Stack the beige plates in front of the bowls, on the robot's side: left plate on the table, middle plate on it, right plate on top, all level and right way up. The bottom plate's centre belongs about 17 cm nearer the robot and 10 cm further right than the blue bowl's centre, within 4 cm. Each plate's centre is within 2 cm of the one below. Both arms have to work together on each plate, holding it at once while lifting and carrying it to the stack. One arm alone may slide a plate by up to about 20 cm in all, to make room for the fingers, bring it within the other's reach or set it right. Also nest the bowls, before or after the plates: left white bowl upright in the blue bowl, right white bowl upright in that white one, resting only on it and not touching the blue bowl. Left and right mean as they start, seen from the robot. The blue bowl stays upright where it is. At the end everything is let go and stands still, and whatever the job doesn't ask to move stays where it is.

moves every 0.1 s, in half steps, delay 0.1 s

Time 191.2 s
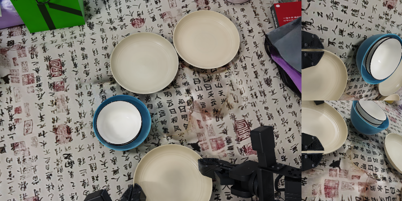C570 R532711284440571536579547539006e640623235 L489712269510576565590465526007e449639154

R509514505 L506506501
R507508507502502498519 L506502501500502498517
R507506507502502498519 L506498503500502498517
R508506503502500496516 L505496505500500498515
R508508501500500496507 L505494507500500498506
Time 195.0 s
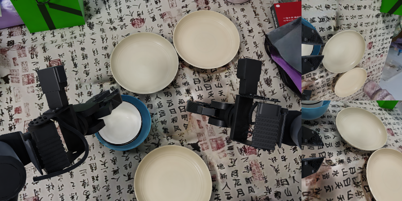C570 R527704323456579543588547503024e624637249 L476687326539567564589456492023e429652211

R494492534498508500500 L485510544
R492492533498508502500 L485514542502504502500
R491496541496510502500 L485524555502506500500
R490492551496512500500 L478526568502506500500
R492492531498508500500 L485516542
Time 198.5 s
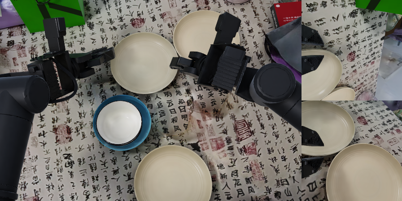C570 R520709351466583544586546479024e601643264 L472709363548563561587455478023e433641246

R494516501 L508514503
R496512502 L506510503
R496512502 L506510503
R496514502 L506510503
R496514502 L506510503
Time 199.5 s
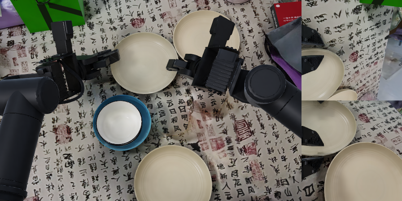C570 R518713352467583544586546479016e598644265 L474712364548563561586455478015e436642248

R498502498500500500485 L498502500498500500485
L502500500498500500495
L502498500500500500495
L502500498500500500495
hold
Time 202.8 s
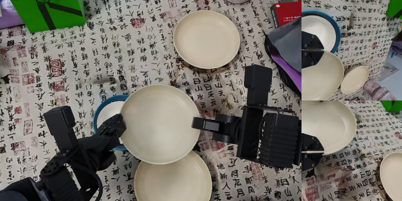C570 R527689304458584535589545498005e628637241 L482688306533563570589455499005e437653185

R514498451500494500497 L515500439500494500495
R517502442500492500497 L519504426500492500495
R513502461 L512504451
R513506461500496500497 L514508451498496498495
R514506453500494502497 L515508441500494500495
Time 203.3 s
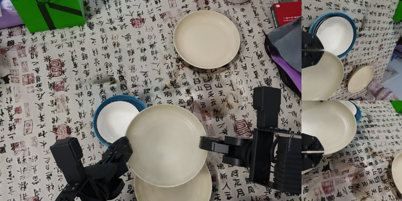C570 R531689292456583534589545503005e634632234 L485688292529563572589455503005e440647168

R519512440498492500497 L521514424498494500495
R513508461 L514510449
R512522465500496500497 L513524455498496500495
R512534463502496500497 L514534451
R516542452498494498497e510488469 L519546440498496498495
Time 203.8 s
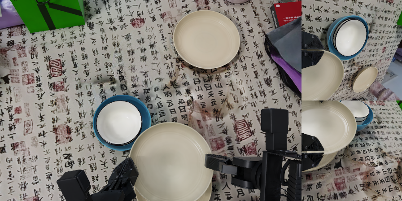C570 R534693281454583532588546508005e639626228 L488693279525563574589455507005e443638155

R510528469 L513530459
R506530485 L509532479
R502534496 L505534493
R503536494 L505538491
R502528498 L505530493498500500495
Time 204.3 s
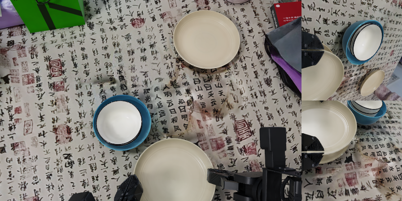C570 R535701276454583530589545510005e640626224 L490700273525563574589454509005e445634150

R502524500 L505524495
R502518500 L502518496
R502514500 L502516498
R502514502 L502514498
R500512502 L502512498
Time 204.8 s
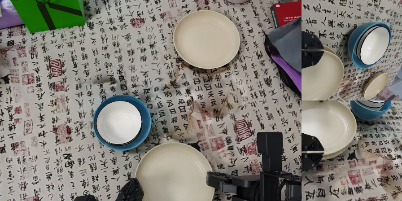C570 R536706275454584530589545510005e639627223 L490706272525563573588454510005e446634150

R500508502 L502508498
R502502504 L502504500
R505500505500500500521 L498500500502500502519
R511500505500500500521 L492500501502500502519
R510500503500500500517 L492502499500500500516
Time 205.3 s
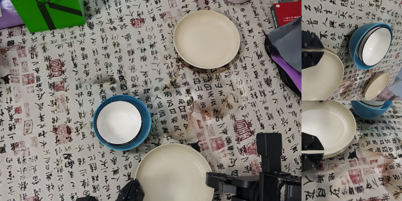C570 R536707275454583530589546509018e639627222 L490707272525563573589454509017e446634150

R506502501500500500506 L494500501500500500506
L496502502
L496502502
L496502502
L496502502
L496502502
L496500502
hold
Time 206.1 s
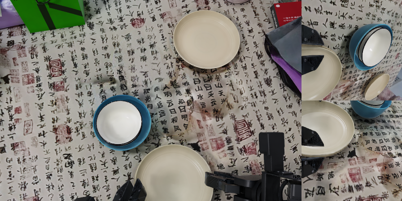C570 R537707275454583530588546510024e640625223 L489707272525563573588454509023e445634150

hold
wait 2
R511472509 L495470505
R522444517 L492440513
R523458543506502499500 L512450534
R521486559508502499500 L532474550
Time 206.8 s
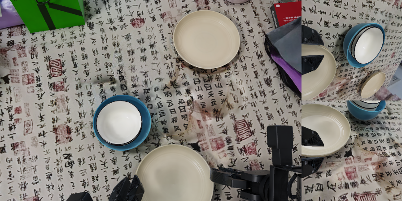C570 R540701278454583531588546509024e642621226 L488700274524564573589455510023e445635151

R522498569508504501500 L547480562
R516498550508502499500 L533484542
R514498548506502499500 L531488540
R515498560506504501500 L538490549
R519498575510504501500 L545482562
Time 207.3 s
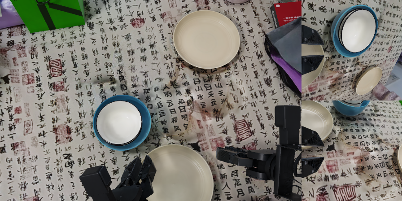C570 R544701291455582536589545509024e643620229 L496697286524564573589455510023e450645161

R512498548506502501500 L531486542e500530548
R514498548506504501500 L529490542e494528554
R515498560508504501500e489516505 L534494552
R519498573508504501500e487520507 L540488565
R512496550506502501500 L527490544
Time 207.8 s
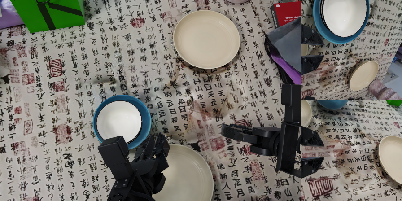C570 R549701306455579542589545510024e642622231 L504695299524564573589455510023e454655176

R512496550506504501500 L523494545e489518559
R515498560508504501500 L528498556e487520575
R519498573508504501500 L530492570
R511498546 L523492545
R511498546506502501500 L519496547e491508557
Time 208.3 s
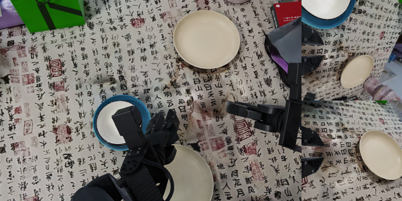C570 R554701321457576548589545509024e639625235 L510693313524563574589454510023e456660194

R513500556506502503500 L519504559e487506575
R520500571508504501500 L519498573
R510498548506504501500 L515498546
R509498543506502501500 L513500546e489498555
R513500556506502501500 L513508558e485494571
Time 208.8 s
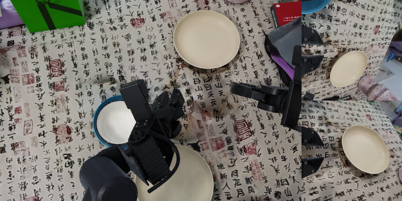C570 R557701334457573553589545510024e636628239 L514694326525563573588454510023e456661208

R520498571508504501500 L509506574
R508498547506502501500e482518512 L508502547
R509500543504502500500e480518514 L509504545
R513498560506504501500 L507512559e486484565
R521494575510506501500 L503510573e484478579
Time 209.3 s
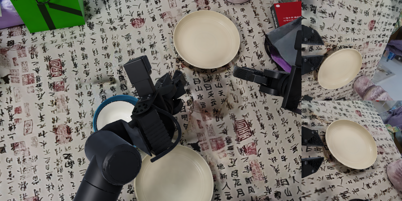C570 R562702348458570558589545509024e632632243 L515696342525563573588453510023e456659222

R509496545506502501500 L498506548
R509500543504502500500 L503508545
R511500558506502501500 L505514557
R516498566508504501500 L498512568e498472566
R509496545 L496506548e488474553
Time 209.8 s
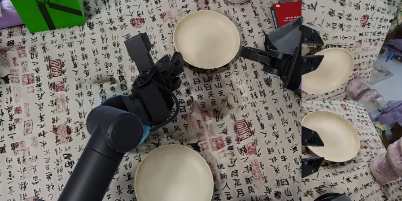C570 R566702363460566563589545510024e628634249 L515699357525563573588453510023e456655236

R506498537504502500500 L497508538
R506500535 L502510534
R504500533504502500500 L502508532
R503498529 L499506528e494480532
R500500520 L500504520e488480529
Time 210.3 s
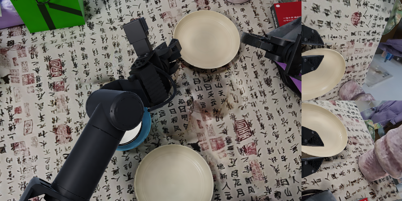C570 R569702371461564566589545509024e624635254 L514701365525563573588454510023e455650245

R502498518 L498504518
R500498516502500500500 L503504512
R498498514 L505504511
R499500512 L505504511
R499498512502500500500 L503504512e493484521
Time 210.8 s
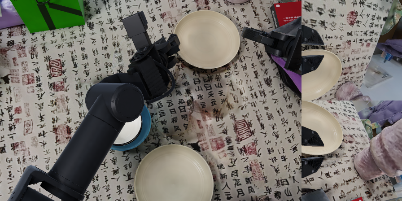C570 R570702375461564567589545509024e622635256 L513701369525563573588454510023e455647250

R499500510e490508503 L503502510e489482521
R495500505 L501502506
R498498504 L504502500
L504502498
L504500498
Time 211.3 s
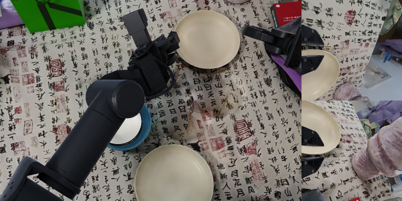C570 R570702376461563567589545510024e621636257 L513702371524563574589454510023e454645252

L504502498
L504502498
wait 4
R489516505 L507516507
R483530508 L515530512
R479534506 L513532512
R483528506 L509524511
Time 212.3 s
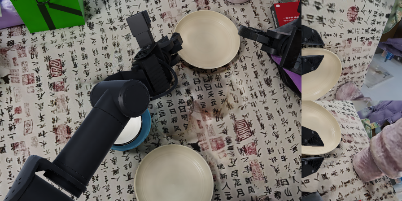C570 R568706377461563567589545510024e618637258 L516706372525563573588454509023e457644254

R487520507 L505520509
R490518503 L505516507e506486517
R492514503 L503514506e502486516
R492514501 L499510508
R492512503 L502512504
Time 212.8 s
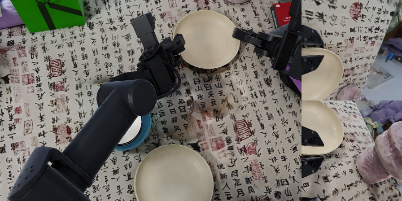C570 R565710379461563567589545510024e614639260 L517710374525563574588454510023e461642257

R492512503 L505512505
R492512503 L503512504
R496508502 L500504504
R498504500
Le495494507
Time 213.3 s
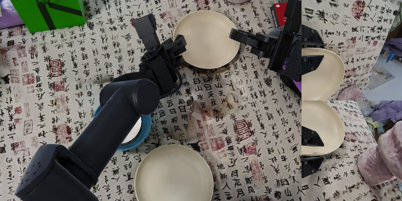C570 R564712379461563567589545510024e612639261 L519712374525563573588454510023e463641258

R498502498500500500477 L498500502502500502477e495494507
R498502498500500500477 L494502501502500504477
R498502498500500500486 L498502500498500500485
R498502498 L502500500500500500495
R498502498 L502500500500500500495
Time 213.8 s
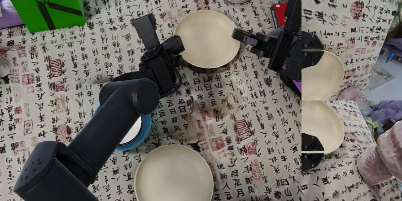C570 R564712380461563567589545510006e612639261 L518712375524563574589455509006e463640259

R498502496 L502500498500500500495
R498502496
hold
hold
hold
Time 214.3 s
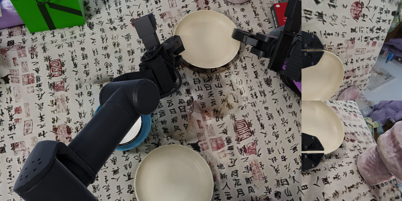C570 R564712379461563567589545510006e614639259 L518712375524563574589455510006e460641257

R496476485 L498474486
R491450471 L493448471
R487446460 L491442459
R484458448 L490454446502498496495
R485470440502498500496 L490466436
R492480465 L497476461
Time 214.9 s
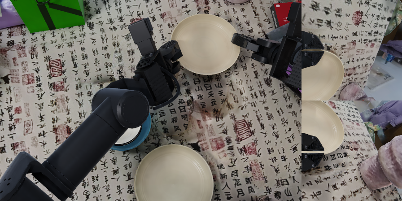C570 R560702367460563567589545510006e621638252 L514703362523564573589456511006e448644250

R492480465 L494476463
R488472450 L490468448
R483470440500498500496 L487466438502498498495
R490480465 L494476463
R490484465e510502471 L494480463
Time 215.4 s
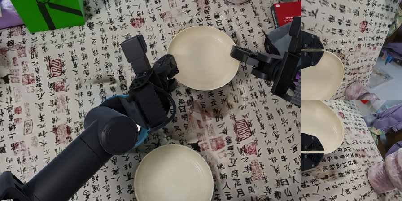C570 R557697356460563566589545511006e627637243 L511698350522564573589456512005e438647241

R484478448e515500459 L488474448
R482480435502498500496 L484474434
R491486461 L493482459
R491490461 L493486459502498498495
R486486448 L488482446
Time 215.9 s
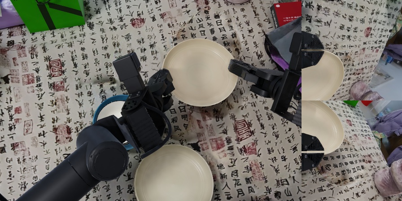C570 R554693344459563566588545512006e631636235 L508694338522564574589455513005e431648232

R482488435500498500496 L486484434
R489492460 L493488459
R489494460 L491490459502498498495
R484492446 L487486444
R482496433500498500496e506498452 L484490432
